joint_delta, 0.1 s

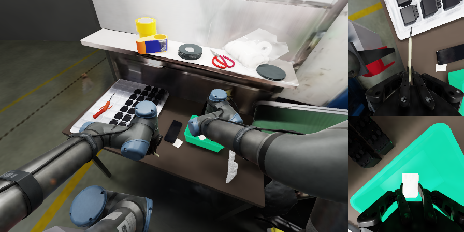R joints -50 -117 -102 -51 90 80, 543 -15 39, 0 0 -100, -65 -76 0, 46. L joints -81 -68 -142 -60 90 -63, 296 214 104, 0 0 -100, 95 -31 0, 7. Camera -6 20 778, 63 19 -75, 33 -94 3

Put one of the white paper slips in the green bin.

R500499500500500500466 L500500500500500500493
